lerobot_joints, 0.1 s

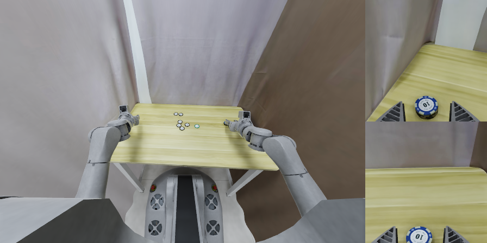R joints -85 -25 6 -128 42 -50 -27, 447 -326 70, 86 -10 -50, -11 -99 1, 51. L joints 77 11 -8 -126 -29 58 28, 469 369 81, 83 26 -50, 30 -96 0, 51. Base. Camera -110 25 571, 74 -1 -68, 0 -100 1
{"right_j1.pos": -84.6, "right_j2.pos": -25.1, "right_j3.pos": 5.7, "right_j4.pos": -128.4, "right_j5.pos": 41.7, "right_j6.pos": -50.1, "right_j7.pos": -26.9, "right_grip.pos": 42, "left_j1.pos": 77.0, "left_j2.pos": 10.6, "left_j3.pos": -8.0, "left_j4.pos": -126.2, "left_j5.pos": -29.1, "left_j6.pos": 57.6, "left_j7.pos": 28.4, "left_grip.pos": 43, "forward.pos": 0.0, "left.pos": 0.0, "turn_left.pos": 0.0}

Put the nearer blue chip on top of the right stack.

{"right_j1.pos": -86.0, "right_j2.pos": -25.0, "right_j3.pos": 6.6, "right_j4.pos": -130.4, "right_j5.pos": 42.3, "right_j6.pos": -51.0, "right_j7.pos": -27.4, "right_grip.pos": 43, "left_j1.pos": 77.0, "left_j2.pos": 10.6, "left_j3.pos": -8.0, "left_j4.pos": -126.2, "left_j5.pos": -29.1, "left_j6.pos": 57.6, "left_j7.pos": 28.4, "left_grip.pos": 43, "forward.pos": 0.0, "left.pos": 0.0, "turn_left.pos": 0.0}
